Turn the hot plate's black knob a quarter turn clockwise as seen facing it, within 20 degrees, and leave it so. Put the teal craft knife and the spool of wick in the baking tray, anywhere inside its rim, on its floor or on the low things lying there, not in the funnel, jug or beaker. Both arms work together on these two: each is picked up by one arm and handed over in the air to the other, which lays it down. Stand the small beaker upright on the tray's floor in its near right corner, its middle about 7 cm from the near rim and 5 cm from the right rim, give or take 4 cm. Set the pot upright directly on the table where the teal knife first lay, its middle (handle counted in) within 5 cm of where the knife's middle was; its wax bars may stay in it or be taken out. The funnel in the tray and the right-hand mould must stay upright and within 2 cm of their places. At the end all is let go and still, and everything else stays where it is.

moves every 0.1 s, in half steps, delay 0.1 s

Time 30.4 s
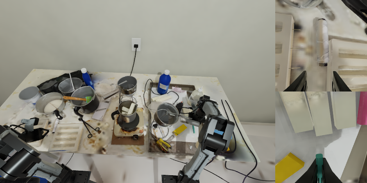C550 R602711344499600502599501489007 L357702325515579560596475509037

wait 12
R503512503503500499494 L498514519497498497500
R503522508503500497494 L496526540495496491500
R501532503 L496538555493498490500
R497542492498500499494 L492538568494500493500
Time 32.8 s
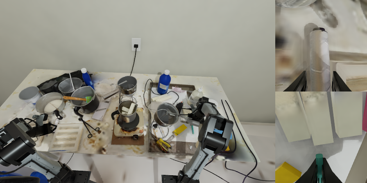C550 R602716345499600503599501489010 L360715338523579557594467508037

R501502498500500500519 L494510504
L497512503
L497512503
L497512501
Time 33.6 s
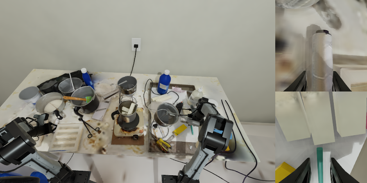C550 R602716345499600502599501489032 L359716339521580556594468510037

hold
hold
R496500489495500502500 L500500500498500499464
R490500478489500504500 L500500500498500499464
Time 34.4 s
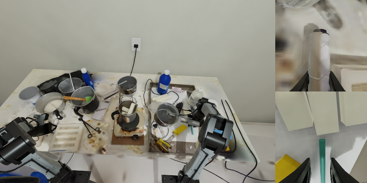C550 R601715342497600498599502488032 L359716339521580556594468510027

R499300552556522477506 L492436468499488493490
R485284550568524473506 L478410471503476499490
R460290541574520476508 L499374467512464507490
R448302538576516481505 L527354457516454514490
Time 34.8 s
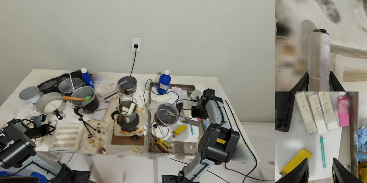C550 R600687349508597523598496480038 L359710334520581555592466517027

R427324531577510490507 L574350456521466518490
R411334524576504496505 L601360463519480521490
R391344515576498507507 L628386493518510523490
R377346512577492514505 L644410511516530522490
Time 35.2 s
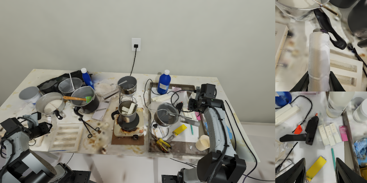C550 R586662351514582555597499478047 L371686328501575567594476525027

R364358502574488526506 L653436523514546519490
R353368497572484536500 L656450529512554518490
R345388485564480548500 L657452530514554513490
R342400477560478557500 L656446527519552511490
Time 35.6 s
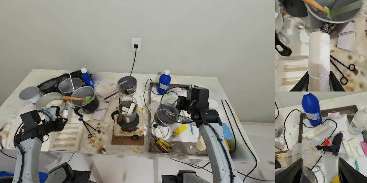C550 R563645349500562578598514489054 L398675333515570570599486493027

R338416466552476566500 L656432522528544506490
R334422460547474573500 L655418524537540501490
R335434452536472577500 L657406521541534492490
R338444446528470580500 L657400521542530484490
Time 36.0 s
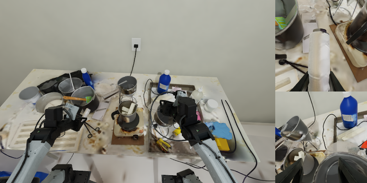C550 R536642341471544585591541510054 L428671334537566565591489460027

R353456447518472573500 L660394513541526476490
R368466449512474568500 L662388510541522470490
R399462460508482556500 L659390502537520466490
R422460468507488549500 L654392498533518464490
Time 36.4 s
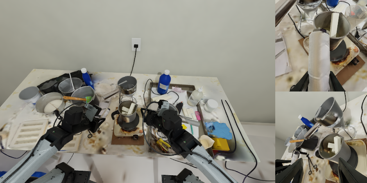C550 R510646331444532577572565525054 L457665330556557560578488438027

R444454482508494541500 L624398500528512466490
R457460488508496532500 L601404503525508467490
R470464493507498525500 L570410509522502470490
R478466495508498521500 L553416512520500474490
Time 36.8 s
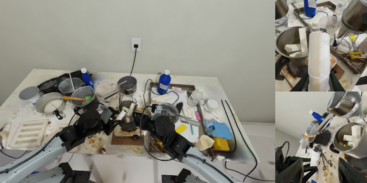C550 R501647327436526572561575527054 L478661326568548555568485428027

R488464497510500517500 L539422511519500478490
R494466499509500515500 L531428509518500479490
R496462500510502513500 L519432511516498483490
R497464501510502511500 L512434512516496483490
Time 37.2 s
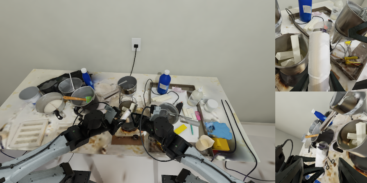C550 R499647326434524571558577527054 L484659326571545554566483427027

R497464501510502511500 L507436514515496485490
R497464501510500511500 L505438513515496485490
R498470499509500508500 L504440511514498484490
R498476499506500507500 L504440511514498484490
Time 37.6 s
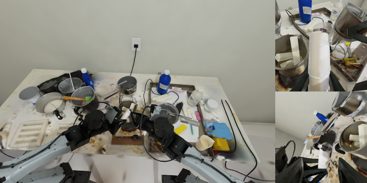C550 R498645326434521572556578528054 L484658326571544555566484427027

R501484498 L504446511513498486490
R503488499 L501458507508498491490
R503492499 L499476502504498495490
R503494499 L498490499
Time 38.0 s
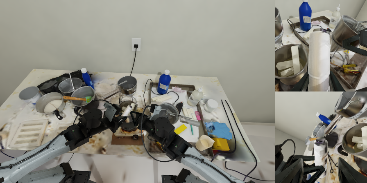C550 R498643326434519573555578530054 L486652328573537557566484426027

R500496500
L498506499
L498506499
L498506499
L498506499
L498506499
L499506497
L499506497
L499506497
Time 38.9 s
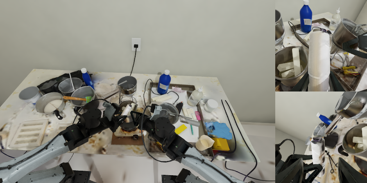C550 R498643326434518573554578530054 L485650328573536558566483427027

L498504499
hold
hold
hold
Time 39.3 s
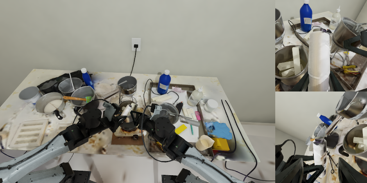C550 R498642326434518573554579530054 L485651328573536558566483427027

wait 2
R486498511502498501500
R474494526
R458498541
R452500549502496501500
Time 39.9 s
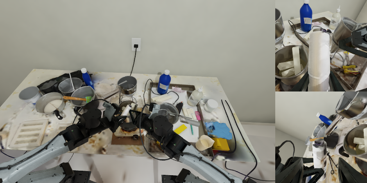C550 R496643328434519572555578529054 L485651328573536558566483427027

R457504544
R463504540502498501500
R478496525
R490488513505498502500
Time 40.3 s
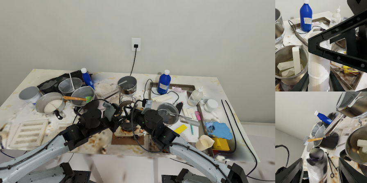C550 R489646335434522571556578528054 L485651328573536558566483427027

R498486504507498503500
R499488502505498502500
R501490503
R501492503
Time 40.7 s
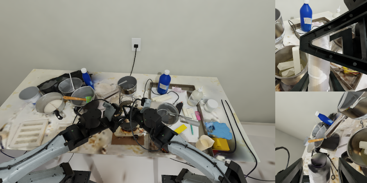C550 R488645336433521572556578529054 L485651328573536558566483427027

R501494503504498502460
R500496500504498502460
R500498500502500501465
R498498499502498501474
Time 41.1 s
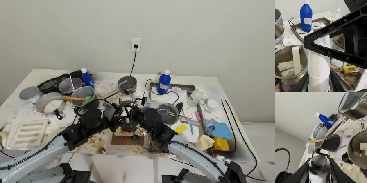C550 R488645336433520572555578529027 L485651328573536558566484427027

R498498499502498501474
R498498499502498501474
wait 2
L497514497497500503533
L494524493492502508533
R496510494497496497490 L477520462493512510526
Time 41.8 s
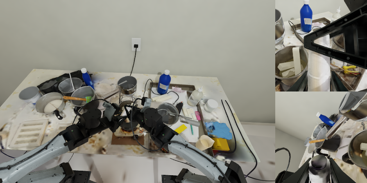C550 R488644336432519571554578531027 L485651328573536558566484427045

R496528489491494492490 L462512431493522512500
R523530501488498482490 L443510427496536518500
R549528513486502472490 L431524439498544530500
R604504517488514458490 L427578503491546551500
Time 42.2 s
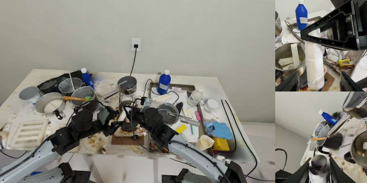C550 R488645336431521569555577532027 L478647321577537552560486422058

R639474511493522451490 L431612548484550563500
R663454486497524442490 L442618584478552565495
R669462469495522432490 L453624588475554561495
R670488465485520424490 L468598563481552548495
